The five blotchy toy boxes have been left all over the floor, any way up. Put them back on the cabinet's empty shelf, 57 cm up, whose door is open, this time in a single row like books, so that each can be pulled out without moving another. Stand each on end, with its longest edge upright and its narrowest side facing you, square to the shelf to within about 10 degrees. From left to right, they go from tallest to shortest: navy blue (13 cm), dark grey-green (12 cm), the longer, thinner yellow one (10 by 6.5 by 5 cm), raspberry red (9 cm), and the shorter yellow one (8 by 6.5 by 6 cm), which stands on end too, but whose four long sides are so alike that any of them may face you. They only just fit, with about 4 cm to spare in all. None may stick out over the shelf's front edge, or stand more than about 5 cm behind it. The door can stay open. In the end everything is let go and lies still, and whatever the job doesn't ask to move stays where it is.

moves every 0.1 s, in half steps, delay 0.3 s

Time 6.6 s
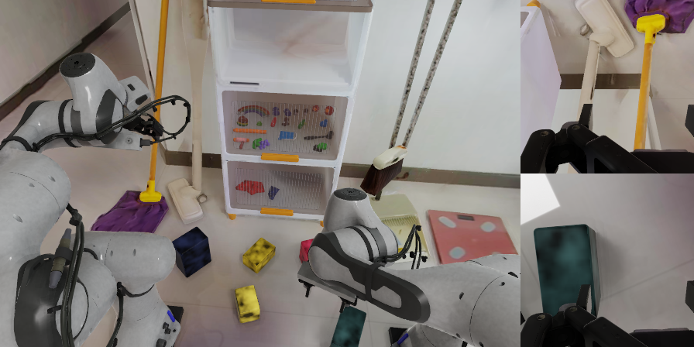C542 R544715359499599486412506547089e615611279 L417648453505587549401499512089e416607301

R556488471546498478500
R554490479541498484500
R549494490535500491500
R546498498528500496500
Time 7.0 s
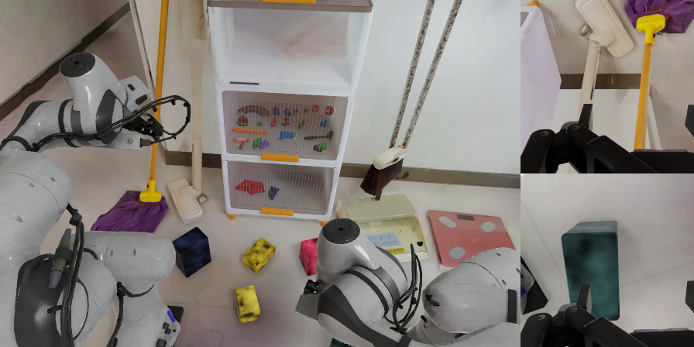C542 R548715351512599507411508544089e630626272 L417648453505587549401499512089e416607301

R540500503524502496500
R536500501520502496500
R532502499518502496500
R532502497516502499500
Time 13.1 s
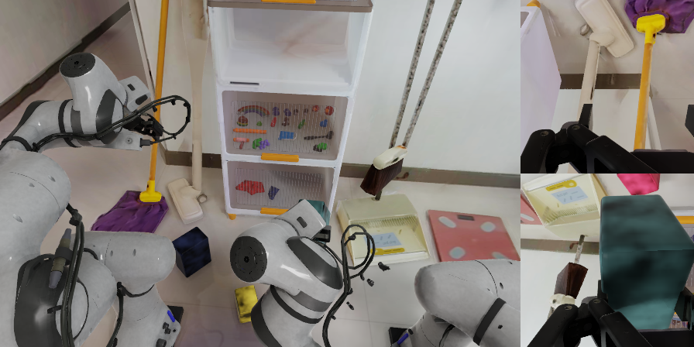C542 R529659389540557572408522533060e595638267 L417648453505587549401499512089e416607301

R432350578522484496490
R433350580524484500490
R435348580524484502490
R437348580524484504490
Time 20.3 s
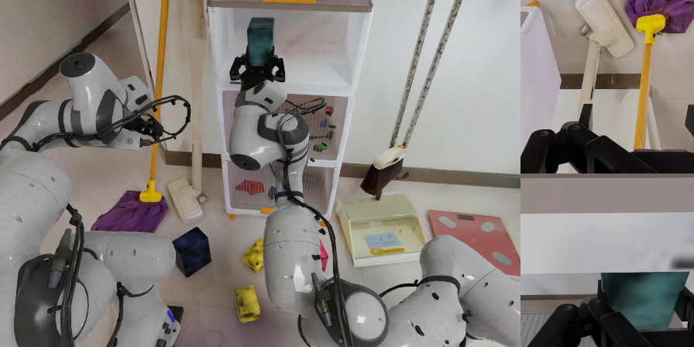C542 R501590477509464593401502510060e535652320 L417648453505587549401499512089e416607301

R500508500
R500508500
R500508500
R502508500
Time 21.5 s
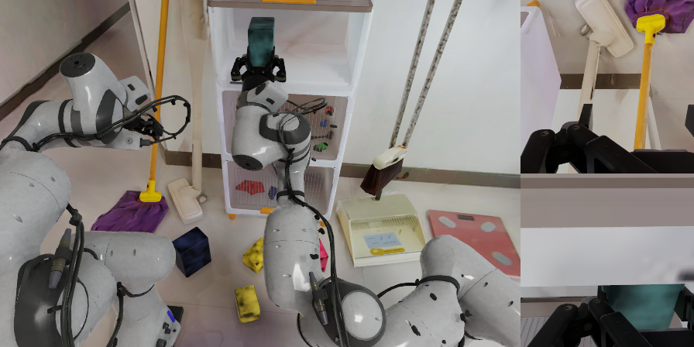C542 R501591477508464593401502510060e535653321 L417648453505587549401499512089e416607301

R500500496500500500521
R499488492500500500512
R499486492
R499484492
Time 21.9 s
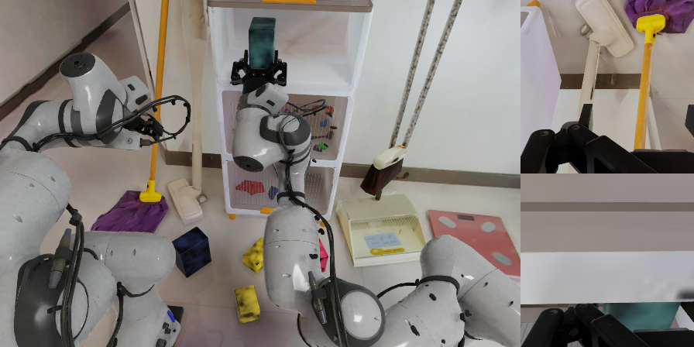C542 R502593478508465593401504510086e535653321 L417648453505587549401499512089e416607301

R499486494
R502490496
R502496500
hold
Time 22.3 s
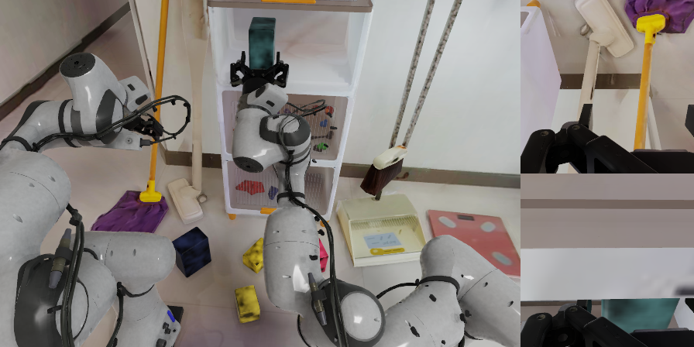C542 R501592477508464593401503510088e535654321 L417648453505587549401499512089e416607301

hold
hold
R498502472 L522498496502498500500
R493502442 L544496494504498500500
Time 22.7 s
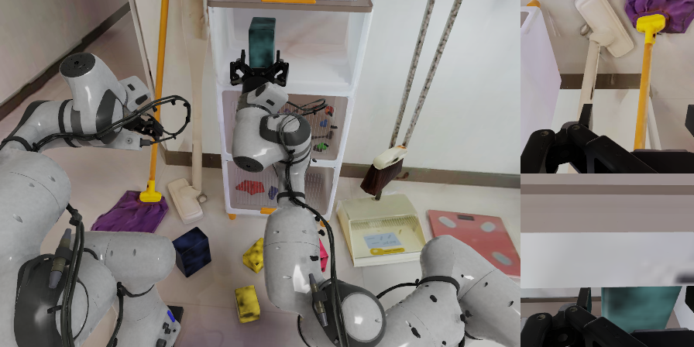C542 R501591477508464593401503510088e535653320 L417648453505587549401499512089e416607301

R494502428 L553494491506496499500
R514506433496504504500 L575496487508496499500
R536510449493508507500 L591498482512494497500
R551512463489512509500 L603500479514494497500
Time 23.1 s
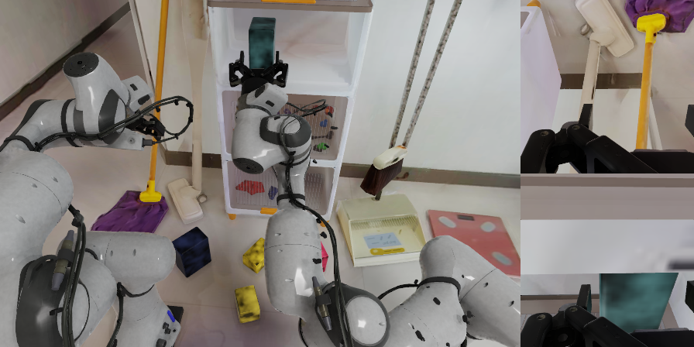C542 R500591472507465593400504508088e537653316 L420648453504587550401498512089e417608301

R544510478491510507500 L581502481512494497500
R557516481487510509500 L578504477512494497500
R573520480483512510500e542440446 L580506477512494495500
R588526474479512512500e553430439 L592508474514494495500
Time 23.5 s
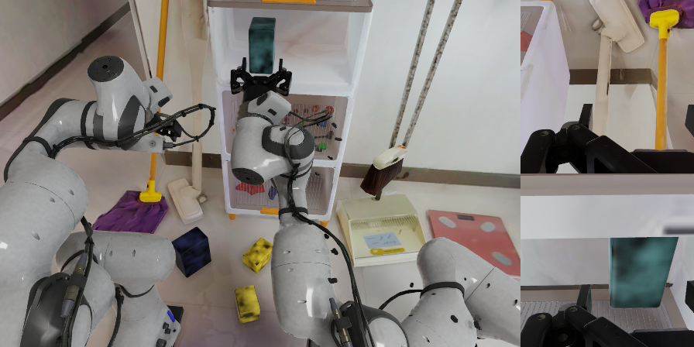C542 R504592464510468594401501511088e541650307 L433647451502585553401496510089e417611298

R572522476481510510500 L575508479512494495500
R574524476481508512500 L574512476512494495500
R578526477479508512500 L578514475512494495500
R590528476477510514500 L588516472514494495500
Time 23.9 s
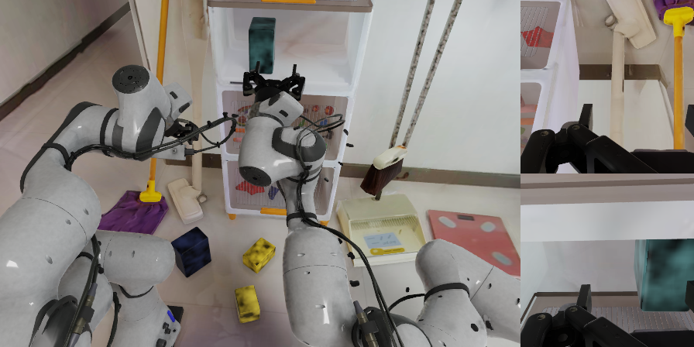C542 R514595461516476596401498516088e546644301 L444647448501582557400496508089e417614296

R573520480483508510500 L572514476512494497500
R575524479481506510500 L572516474512494497500
R578524479481506510500 L574518472512494495500
R590526476479508512500 L584522469512492495500
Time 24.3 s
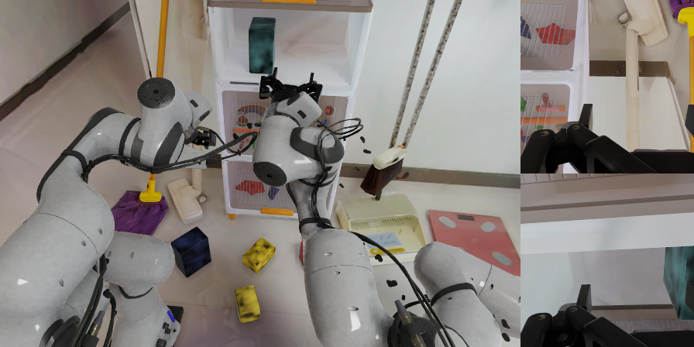C542 R525599458520487597402493520088e553636294 L456649444499580561400495505089e417617294

R573520480483506510500 L566520474510494495500
R572524478481504510500 L568522474512494495500
R576526477479504510500 L572522472512494495500
R588526474477506510500 L581526467512494495500
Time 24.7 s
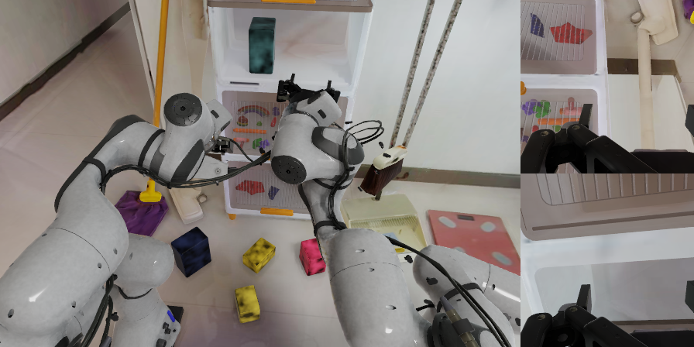C542 R537603456523498597403491523088e561630289 L467652440497577564400495502089e417619292

R570520478483504510500 L566522472510494497500
R570522478481502510500 L568522470510494495500
R576524477481502510500 L574522470510494495500
R588526474479502510500 L585526465512494495500
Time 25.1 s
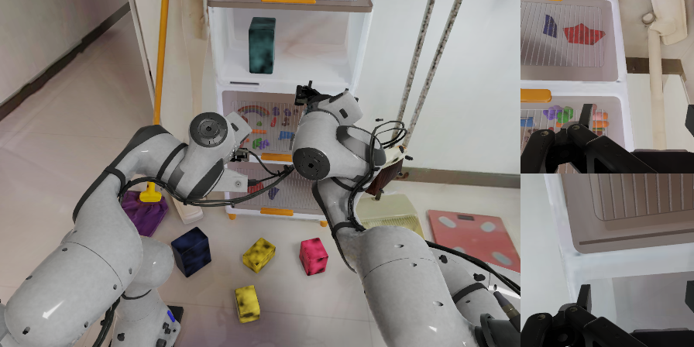C542 R548607453524509597404489525088e571623285 L476656436495574568400494499089e418621291

R570520478483502510500 L572522472510496495500e519512492
R570522476483502510500 L574526470508496495500
R574522476481502510500 L575530467508496495500
R586524474479500510500 L583534465510494495500
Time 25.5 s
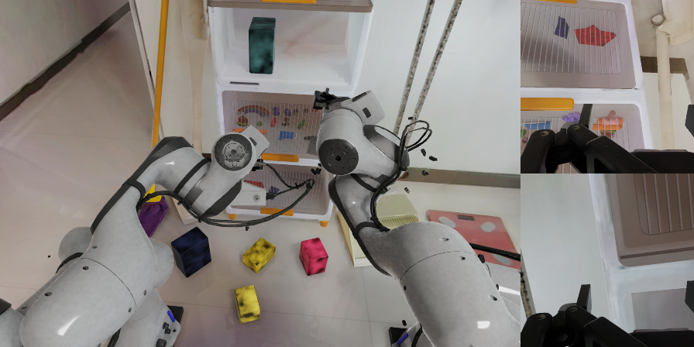C542 R558612451523520595404489526088e581618282 L486659432493570571400494497089e419623290

R570516478483500510500 L570528474508494495500
R570520476483498510500 L570532474508494495500
R574522474481498510500 L572536474506492495500
R586524470479498510500 L580542469508492495500
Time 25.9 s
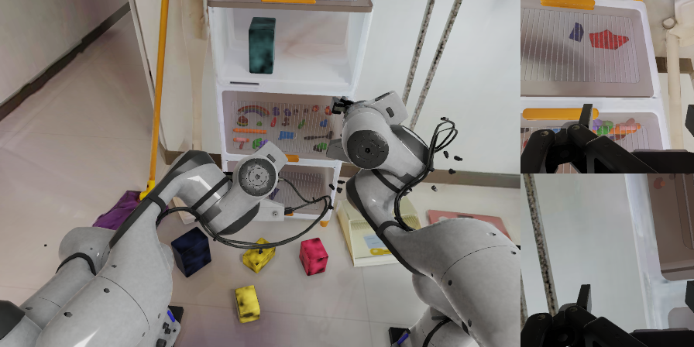C542 R569617448521531593404489526088e592614280 L496664426493566575400494495089e421626288

R568516474483500508500 L566536476506492497500
R568516472483498508500 L566538474506492497500
R574518470481498508500 L568544472504492498500
R588520468479498508500 L573552464506492497500
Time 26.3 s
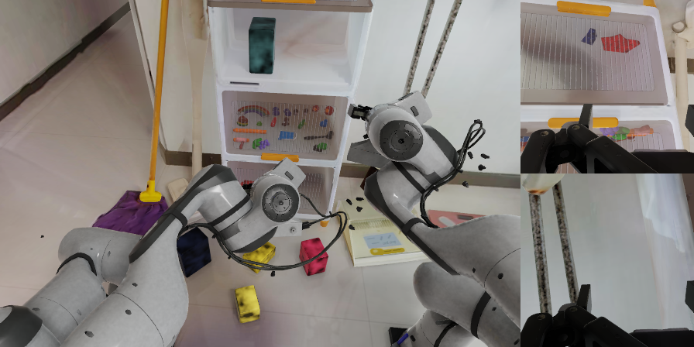C542 R580623446518542589404489525088e603612279 L505669421491562578400495493089e425628287

R572512470485498507500 L560544471504492498500
R571512468485498507500 L558546469504490498500
R575516463483496508500 L559548467504490496500
R587520460478496506500 L565554462506488497500
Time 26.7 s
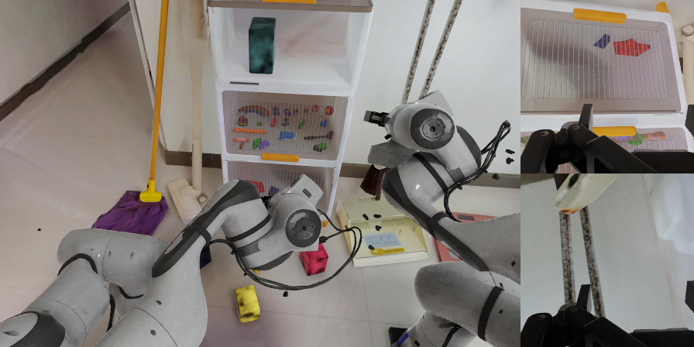C542 R590628444515553584403491524088e612611279 L514675417490559580400495492089e430631287

R569512466485496507500 L552544469506490497500
R569514466484496505500 L552546469508490497500
R573518464482494506500 L554548469508490497500
R583524463478494504500 L559556463510488497500
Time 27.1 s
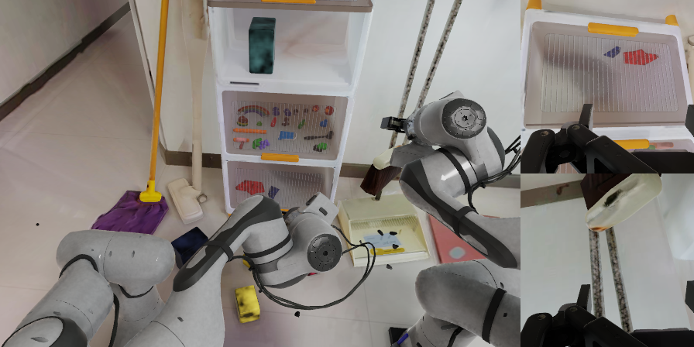C542 R601633441512562577403493521088e619612278 L522682411488557582401495489089e435633286

R565512466484496505500 L548544472510490499500
R565514466482494506500 L548548472512490499500
R569516466480494504500 L548552472512490499500
R581520465476492502500 L553560467512488499500
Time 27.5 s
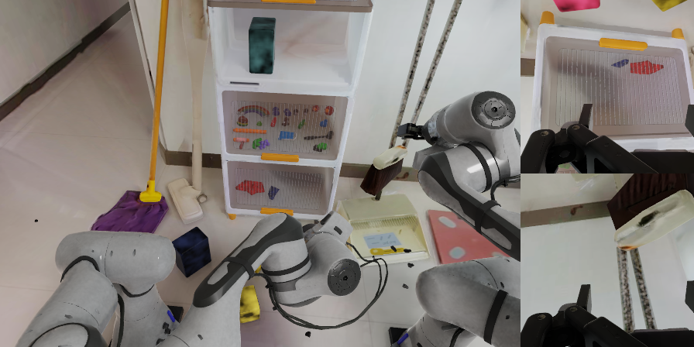C542 R611639439509571570402495518088e624614278 L530690405487554583401496487089e439637286

R566508472482494504500 L544548474510490497500
R570506474482494502500 L544554476512490497500
R576512473480494498500 L544560474512490497500
R586518472476494496500 L547570468512490499500
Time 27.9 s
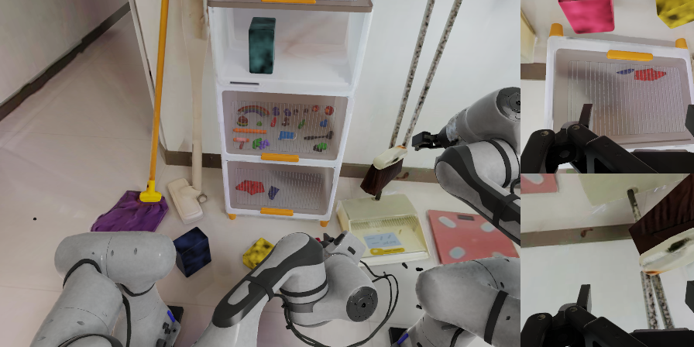C542 R620646435506579561401497513088e627614278 L536697400484551585401496484089e444643285

R575510479480498496500 L540556476512490499500
R555496489488502497500 L538560479512490499500
R538484495496504496500 L538568481512490497500e547546514
R530480495500506498500 L538574479512490497500e550540516
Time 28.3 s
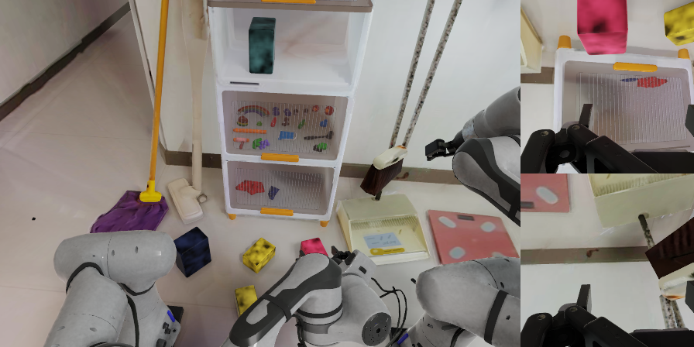C542 R628651431503586552400499506088e629614279 L542706395482547586402497482089e449650286

R526478494500508498500 L533564483510490497500
R526478494500508500500 L526552496510492499500
R526476494502508500500e508508495 L518542504510492499500
R522480494502508500500 L513538511510492499500e538512517
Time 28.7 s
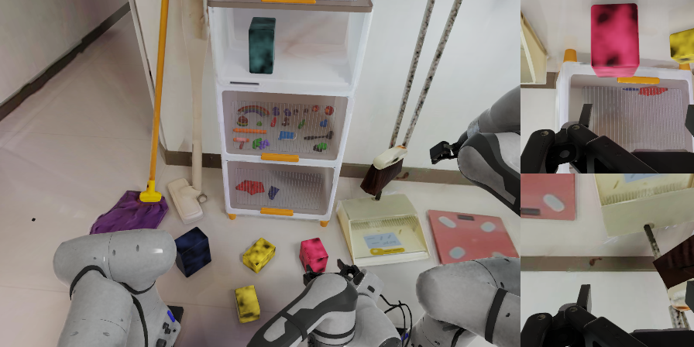C542 R630652431503587549400501505088e630612280 L546717391480544588402498479089e453655287

R514486495502506502500 L509534511510494499500e536504517
R504494496 L509528509508494499500
R498498496 L508524505506494499500
R496500496 L508520503506496499500
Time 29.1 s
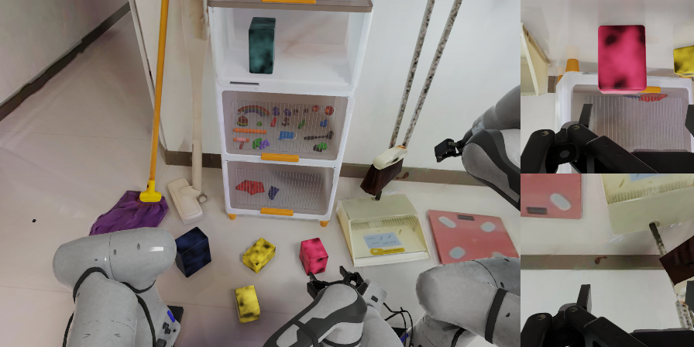C542 R633650431505587549400502507088e630612280 L548723392478541589403499477089e457659288

R496502496 L506520503506496499500e525490514
R494502499 L505520506506496499500e525488514
R494504499 L504520504504494498500
R494504501 L504514502
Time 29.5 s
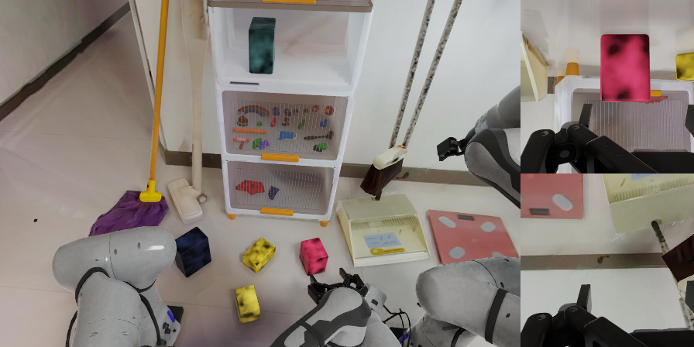C542 R634649431505587550400501509088e630613280 L549726393477539589403499476089e460659290

R496506500 L504506500
R498504500 L502502498
L502502496
L500502496
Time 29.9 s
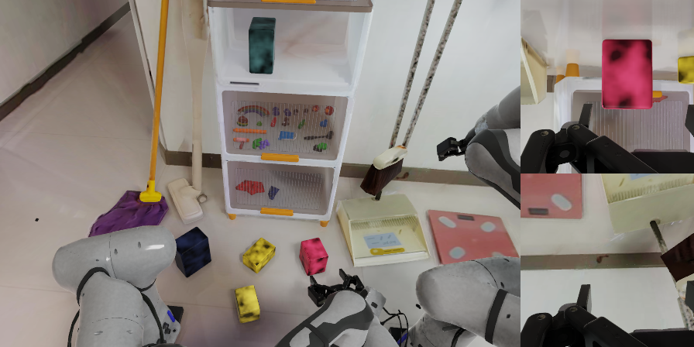C542 R633649430505587550400500508088e631613279 L549728394477537590403499475089e462660291

L500502496
L498504496
hold
hold
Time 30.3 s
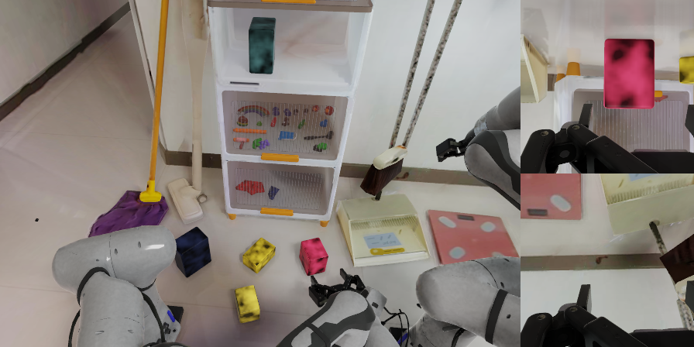C542 R633649430504587550400500508088e631613279 L550728394477537590403500475089e462659291

hold
hold
hold
hold
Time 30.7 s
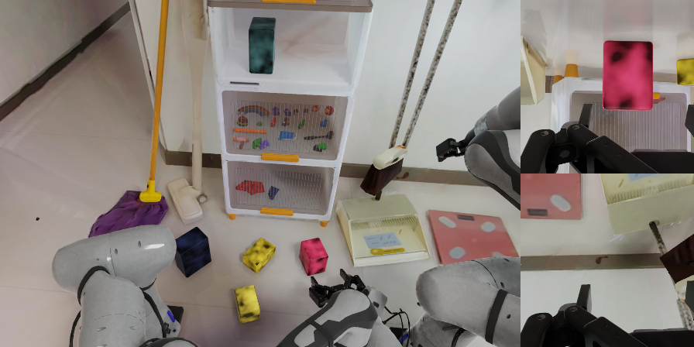C542 R633649430504587550400500508088e631613279 L550729393475538589404500473089e463658292

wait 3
L494508529
L491518555
L485526578
L484532590
L486530588e528512518
L487528579e526510518
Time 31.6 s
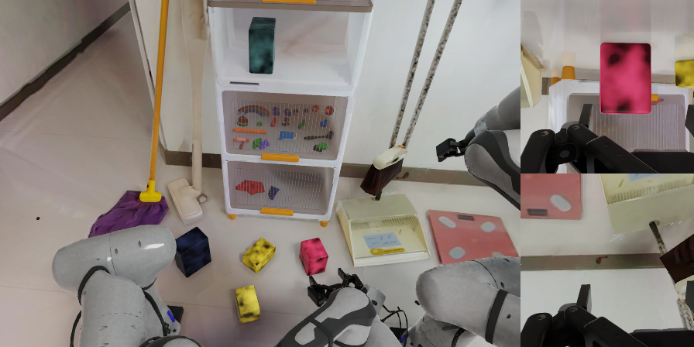C542 R633649430504587550400500508088e631613279 L548731397474538589404499472089e465658293

L491522561504506500500
L494516545
L498508528
L502502518e504494504
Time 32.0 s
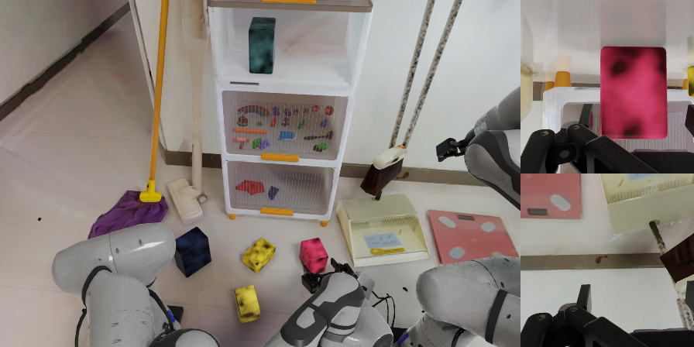C542 R633649430504587550400500508088e631613279 L545735409473538589404499471089e469659295

L503498512502504498460e502494502
L503500510500504498460
L503500508498504498460
L503500508498504498460
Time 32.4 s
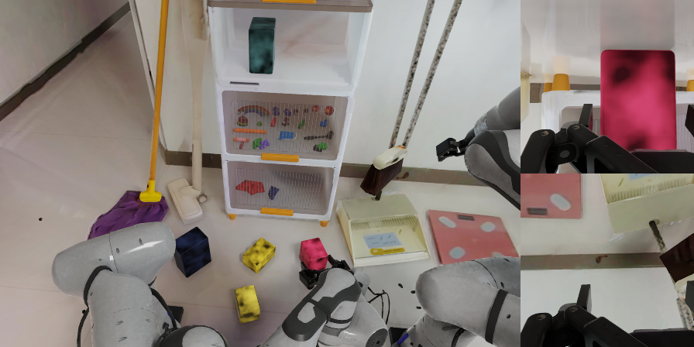C542 R633649430504586550400500508088e631613279 L544736412474536589404499472087e471659296

L499500506498502498460
L498500504498502498460
L498500502498500498460
L498500500500500500460
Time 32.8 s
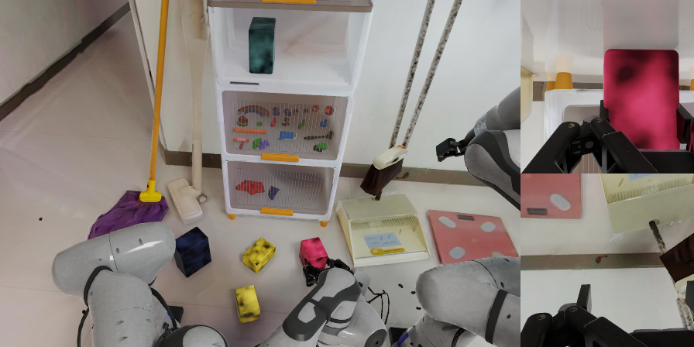C542 R633649430504586550400500508088e631613279 L545736412475537590404499473060e471659296

hold
hold
hold
hold
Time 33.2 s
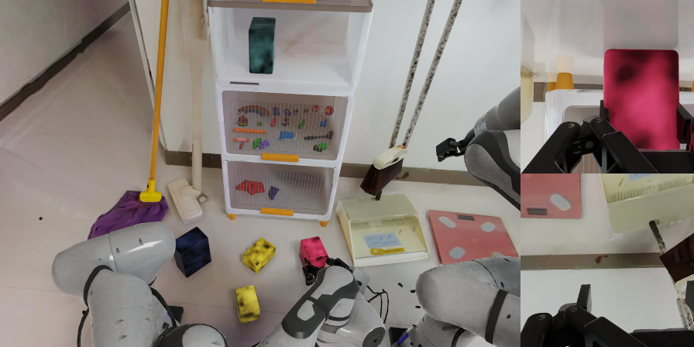C542 R633649430504586550400500508088e631613279 L545736413475537589404500474060e470657296

L500476498500502500490
L500450496
L498402498500506500490
L496360500500510500490
L488336501498514502490
L482330502496514504490
L476334502496514504490
L474338504496514504490
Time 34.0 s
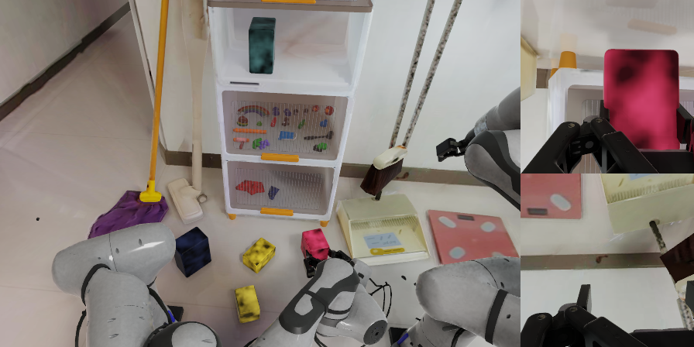C542 R633649430504586550400500508088e631613279 L545721414478536591403502476060e467651295

L475340508496516504490
L477340508496516502490e430444484
L479340510496516502490e433450486
L481336510498516502490
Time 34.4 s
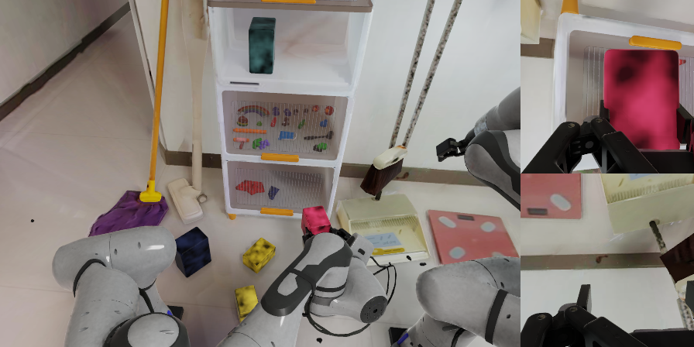C542 R633649430504586550400500508088e631613279 L542697416483536592402501481060e459640292

L483334510500518504490
L483334510500518502490
L485334509500518502490
L485334511498518502490
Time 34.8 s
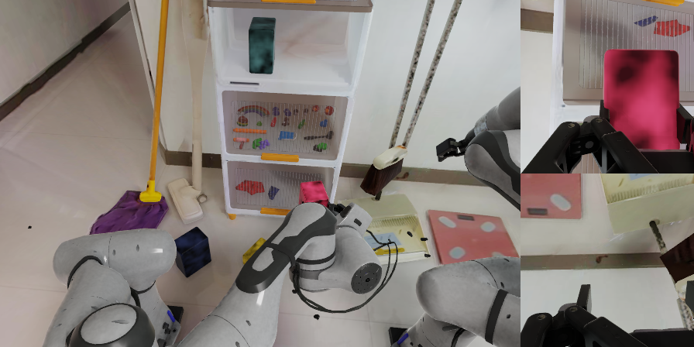C542 R633649430504586550400500508088e631613279 L539674420488537592401501486060e451632292

L487334511498518502490
L489332511498518502490
L491332511500518500490
L493330511500520500490e465460513
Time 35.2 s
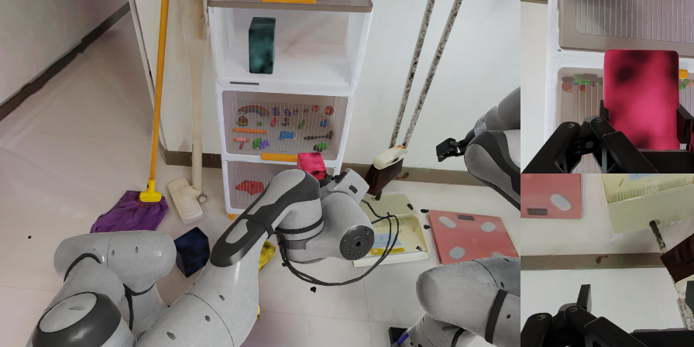C542 R633649430505587550400500508088e631613279 L535651425492537592400500492060e445625293

L497326510500520500490
L501320512502520502490
L503316514502520502490
L507316515502520500490
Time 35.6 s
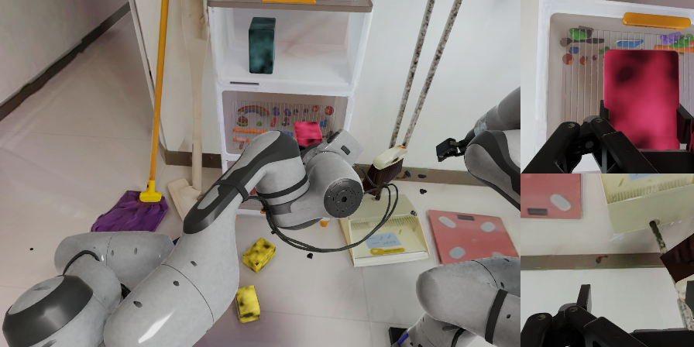C542 R633649430505587550400500508088e631613279 L530630430498538592400500497060e441618295

L512360505502516500490
L517358511502516500490
L517348515502516502490
L517368507504514502490
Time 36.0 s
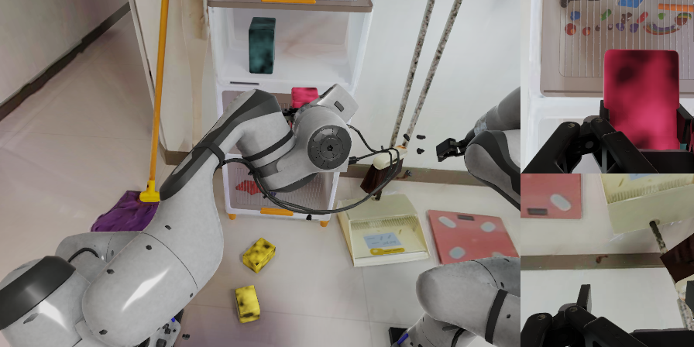C542 R633649430505587550400500508088e631613279 L528609436503539592400500503060e439612300

L516398499504510500490
L515430487504506502490
L514446479506506501490
L510446473506504501490
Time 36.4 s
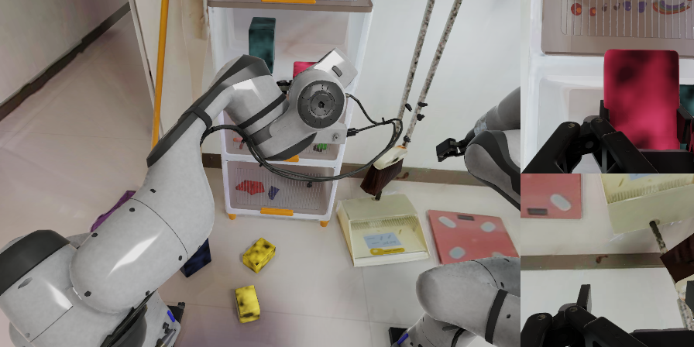C542 R633649430505587550400500508088e631613279 L529597441508540592400501508060e439606305

L510446471508504501490
L506454473506502501490
L496468482
L491484491
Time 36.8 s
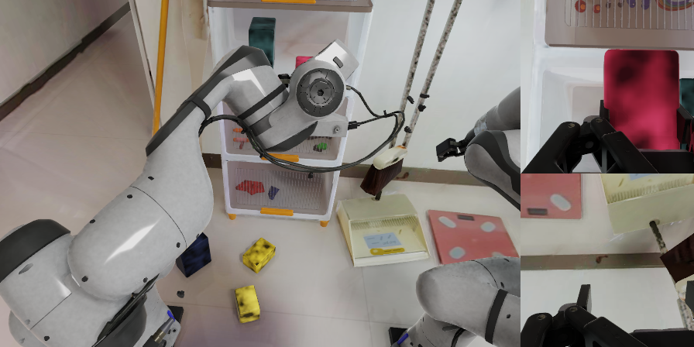C542 R633649430505587550400500508088e631613279 L531594440510539592401501510060e439604306

L492496497
L494504501
L496506500
L498506502
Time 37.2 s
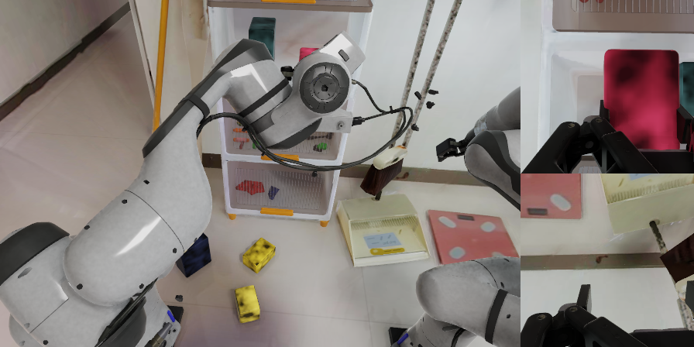C542 R633649430505587550400500508088e631613279 L531589438509537592401499510060e439605306

L498506502
L498506502
L500506500
L500504500
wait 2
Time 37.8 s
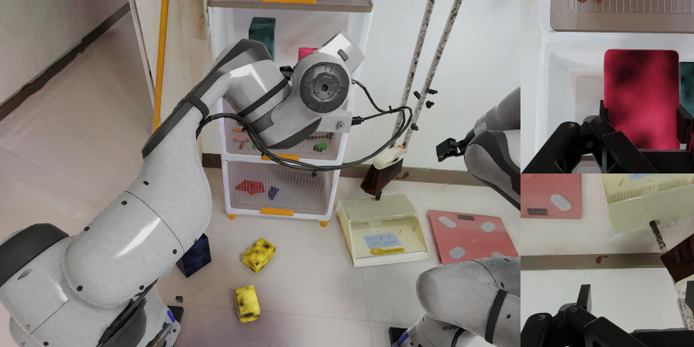C542 R633649430505587550400500508088e631613279 L530590438509538592400500510060e439605306

hold
hold
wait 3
L512502517
L521504530
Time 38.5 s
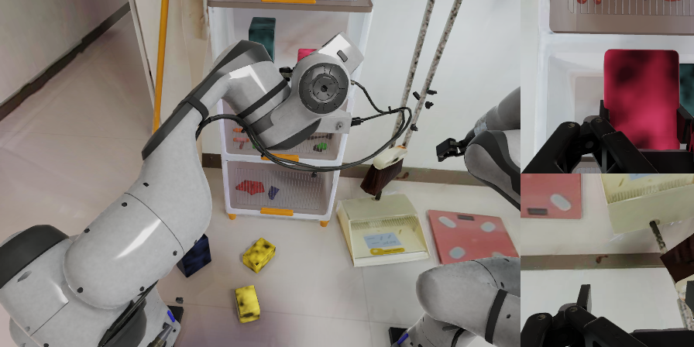C542 R633649430505587550400500508088e631613279 L530590438509538592400500510060e440605306

L523504560
L527506582
L528504586
L528502592
L532496594496506498490
L533494583498506500490
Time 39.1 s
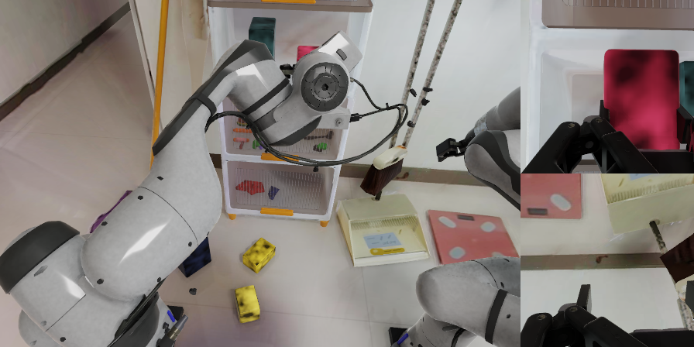C542 R633649430505587550400500508088e631613279 L530591447507536593400499508060e444604309

L533494579
L532494569
L531494562
L531492552
